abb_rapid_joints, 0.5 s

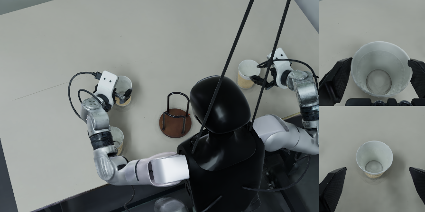R joints 7 -49 -49 -32 42 71 36, 245 -290 122, 79 21 -58, 25 -97 -1, 82. L joints -41 46 -3 12 -21 34 -54, 377 137 104, 57 -69 -45, -77 -63 0, 71. Camera -387 325 1313, 46 -19 -86, -38 -92 0
T_ROB_R: MoveAbsJ [6.6,-49.3,-49.2,-32.3,42.0,70.6,36.1], vmax, fine, tool0;
T_ROB_R: g_MoveTo 82.2;
T_ROB_L: MoveAbsJ [-41.0,45.7,-3.3,11.6,-21.2,33.7,-53.8], vmax, fine, tool0;
T_ROB_L: g_MoveTo 70.8;

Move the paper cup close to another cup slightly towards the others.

T_ROB_L: MoveAbsJ [-40.5,45.9,-2.7,11.4,-21.8,33.2,-54.0], vmax, fine, tool0;
T_ROB_L: g_MoveTo 68.5;
